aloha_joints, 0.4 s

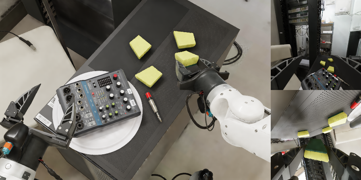R joints -62 -41 23 -79 -105 16 13, 548 -225 96, 90 21 -38, -13 96 23, 53. L joints 110 -92 -101 -110 -5 2 -42, 436 123 250, 85 -52 0, -52 -85 6, 79. Camera 111 16 902, 42 -9 -90, -21 -98 0
[1.913, -1.611, -1.759, -1.919, -0.087, 0.029, -0.736, 1.00, -1.090, -0.722, 0.397, -1.373, -1.839, 0.276, 0.232, 0.66]

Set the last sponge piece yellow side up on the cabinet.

[1.913, -1.611, -1.759, -1.919, -0.087, 0.029, -0.736, 1.00, -1.029, -0.844, 0.341, -1.116, -1.971, 0.271, 0.247, 0.16]
